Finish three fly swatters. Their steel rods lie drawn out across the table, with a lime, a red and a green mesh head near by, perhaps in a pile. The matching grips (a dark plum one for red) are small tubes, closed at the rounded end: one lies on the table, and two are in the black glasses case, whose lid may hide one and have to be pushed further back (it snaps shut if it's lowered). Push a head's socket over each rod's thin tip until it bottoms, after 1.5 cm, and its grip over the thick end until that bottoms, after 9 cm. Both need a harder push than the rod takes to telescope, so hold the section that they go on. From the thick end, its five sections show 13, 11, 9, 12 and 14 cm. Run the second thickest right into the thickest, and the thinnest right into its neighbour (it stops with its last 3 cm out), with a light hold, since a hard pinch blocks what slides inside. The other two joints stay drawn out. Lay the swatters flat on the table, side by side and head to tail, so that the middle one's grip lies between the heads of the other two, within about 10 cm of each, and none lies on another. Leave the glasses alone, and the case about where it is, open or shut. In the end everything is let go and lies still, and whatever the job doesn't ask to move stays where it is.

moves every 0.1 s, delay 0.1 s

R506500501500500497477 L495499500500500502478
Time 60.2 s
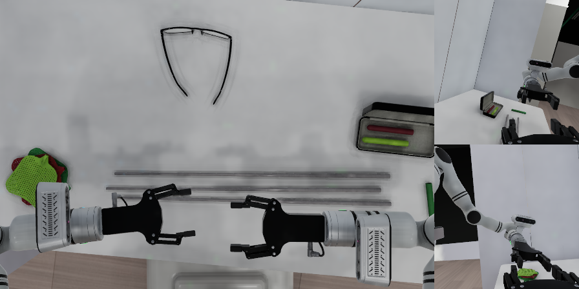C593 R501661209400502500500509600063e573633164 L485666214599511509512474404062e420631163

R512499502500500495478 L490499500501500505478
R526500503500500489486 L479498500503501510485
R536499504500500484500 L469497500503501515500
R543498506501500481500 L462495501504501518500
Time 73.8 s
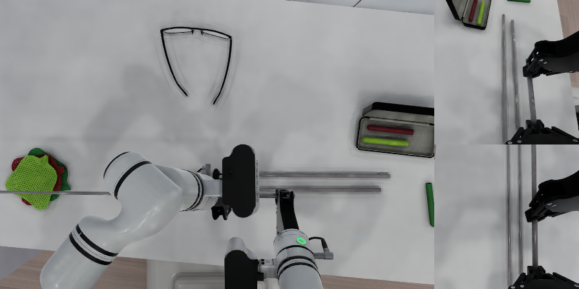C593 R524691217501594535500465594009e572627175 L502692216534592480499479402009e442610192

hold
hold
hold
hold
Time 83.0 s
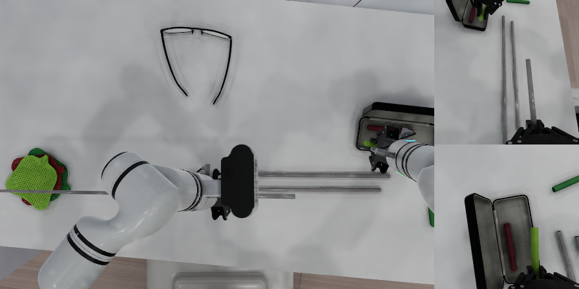C593 R573705240503600508469509405012e586600188 L502691216534592480498479402009e441610192

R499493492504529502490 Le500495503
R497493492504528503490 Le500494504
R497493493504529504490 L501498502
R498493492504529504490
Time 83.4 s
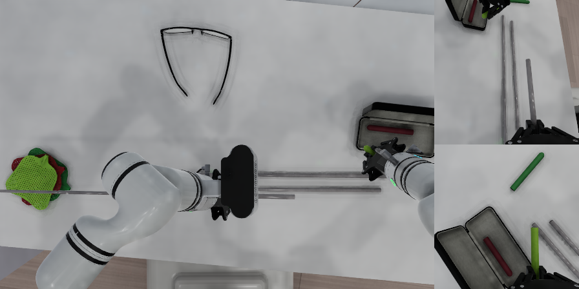C593 R571703236502599512431510429012e593597184 L502692216534592480498479402009e440609192

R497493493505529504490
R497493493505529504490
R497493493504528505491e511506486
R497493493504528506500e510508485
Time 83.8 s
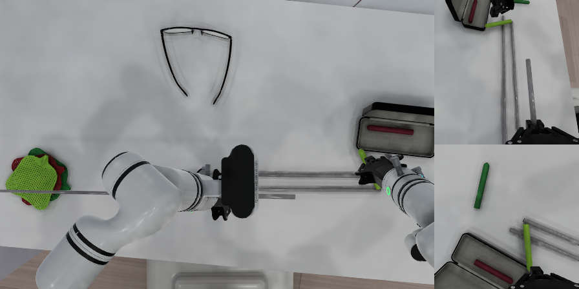C593 R569700233501599517406507466000e598597180 L502691216534592480498479402009e441609192

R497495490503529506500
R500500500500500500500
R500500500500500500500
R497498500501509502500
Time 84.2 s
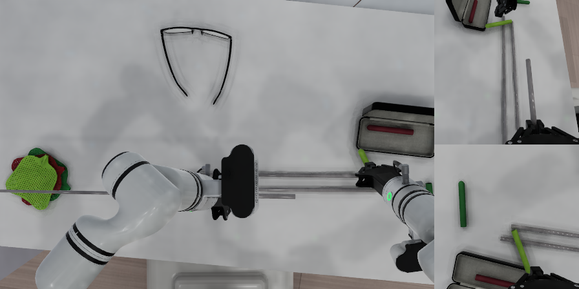C593 R569699230501598519401503488000e600599177 L502691216534592480498479402009e440609192

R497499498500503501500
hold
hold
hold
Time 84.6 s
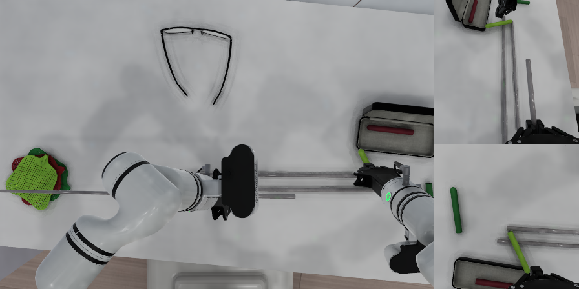C593 R568699230500598519400502493000e601599176 L502691216534592480498479402009e440609192

hold
R501500501500497500519
R502502501500494500519
R505506500499487500515
R509510498497481500500
R511511497497480500500
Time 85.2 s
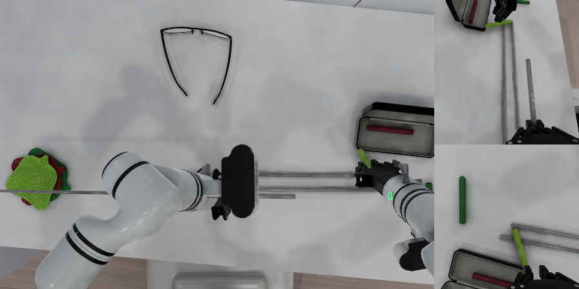C593 R569701230498598518403502477019e601599176 L502691216534592480498479402009e440609192

R509510498498480501500
R506508498498486501500
R503505498499493501500
R498503499500496501500
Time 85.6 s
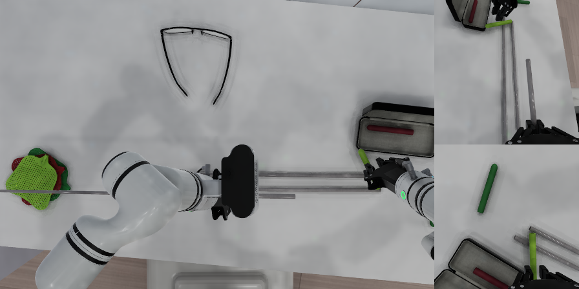C593 R573704230494599514411501454019e601599176 L502691216534592480498479402009e440609192

hold
hold
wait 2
R500502499
R500503500
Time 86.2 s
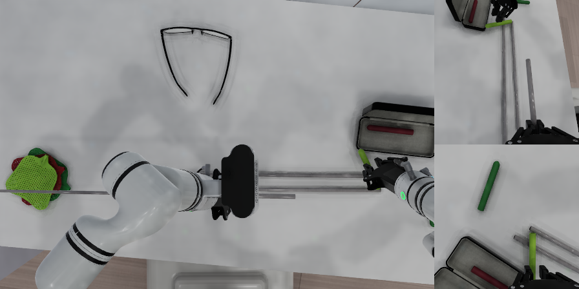C593 R573705230493599514412501452019e601600176 L502691216534592480498479402009e440609192

R499505500499501500500
R498507500
R498505500
R499505501500500501500
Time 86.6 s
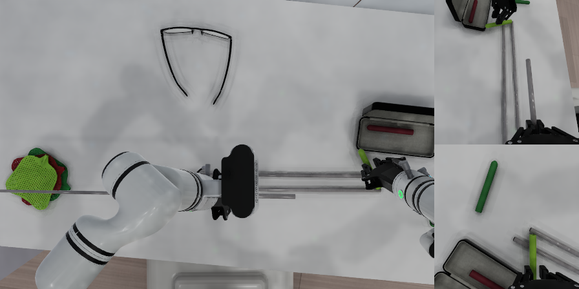C593 R572707230493599513412500453019e600601176 L502691216534592480498479402009e440609192

R499506501
R498504500
R498504501
R500506501
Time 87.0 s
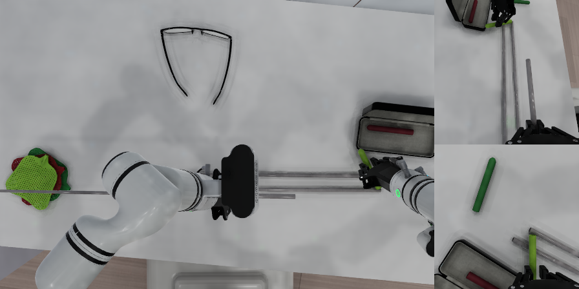C593 R572709230492599513412499453019e599602176 L502691216534592480498479402009e440609192

R499507501
R500506501
R500505501
R500504501
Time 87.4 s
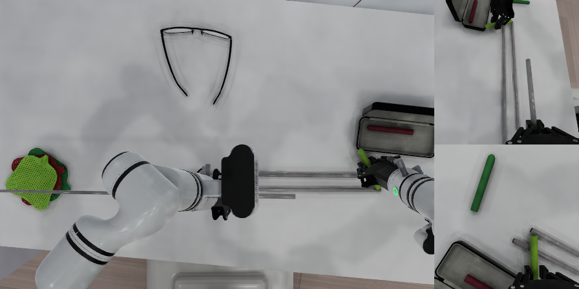C593 R572711230492599513412499453019e598604176 L502691216534592480498479402009e440609192

R500503501
R500502501
hold
hold
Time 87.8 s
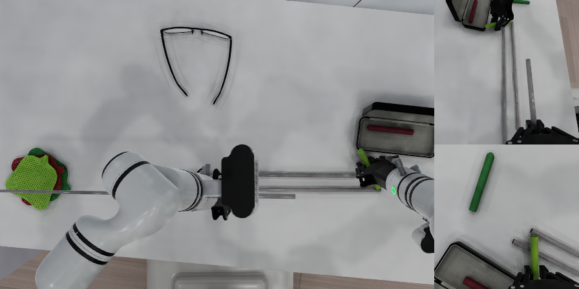C593 R571712230492599513412499453019e597605177 L502691216534592480498479402009e440609192

hold
hold
R501499502500500499481
R501498503500500499481
R500499502500501499489
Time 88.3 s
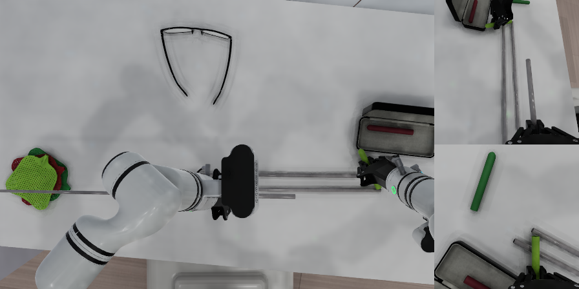C593 R572712231493599513412500453012e597605177 L502691216534592480498479402009e440609192

R500500500500501500489
R500500499500500500489
hold
hold
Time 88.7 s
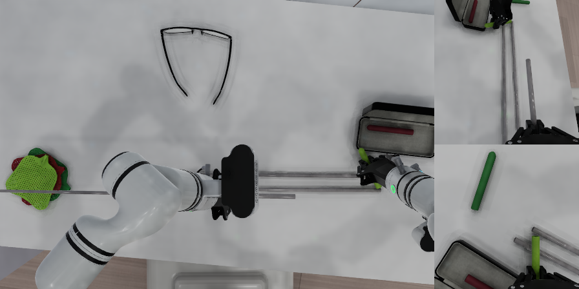C593 R572712231493599514412500453012e597604177 L502691216534592480498479402009e440609192

hold
R501496499
R501493499
R502486498500501500490
R501480497500503500490
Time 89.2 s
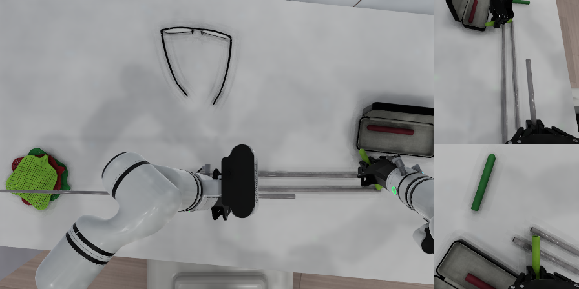C593 R572710231493599513411500454012e598603177 L502691216534592480498479402009e440609192

R500481497501510501490
R499484496501517501490
R497489494501523502490
R495491494502527503490
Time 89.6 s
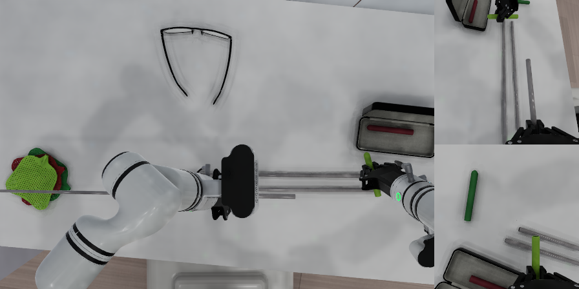C593 R570703229494599516404498472012e602599175 L502691216534592480498479402009e440609192

R495493493502528503490
R495493494502528503490
R494493494502528504490
R494494493502528505490
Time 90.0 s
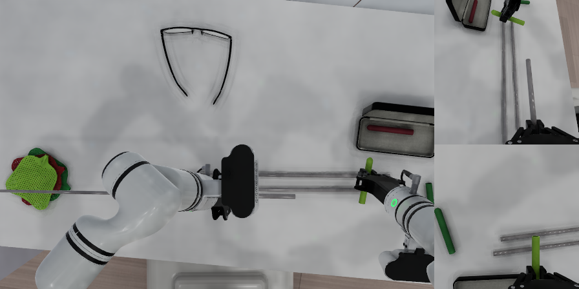C593 R568700226496598520401492515012e604600172 L502691216534592480498479402009e440609192

R493494493502528505490
R492494493502527505490e499516488
R492494493503527506490e498519487 Le498495503
R492495491503528506490 Le497495503
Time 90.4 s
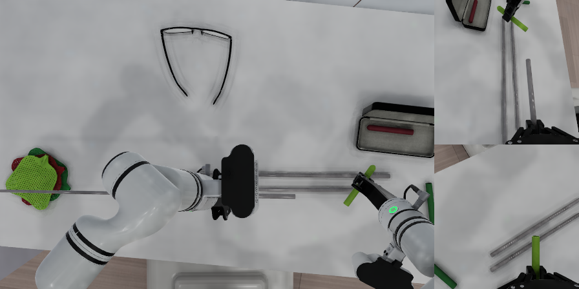C593 R565697224497597525418484554012e604604168 L502692216534592480498479402009e440609193

R492494492502528506490
R491494494503527507490
R491494494503528508490
R491494492503528508490
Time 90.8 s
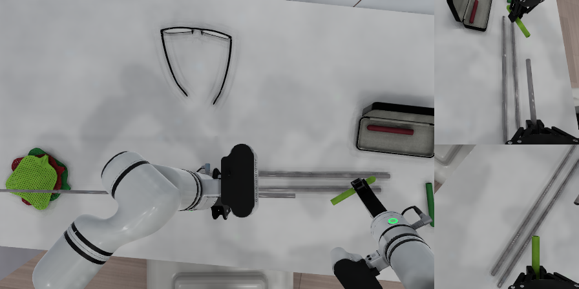C593 R562694221499596530450474582012e603611163 L502691217534592480499479402009e440608193

R491494493504527508490
R491494493503527508490
R489496494502522507490
R486496496502516505490e484520495
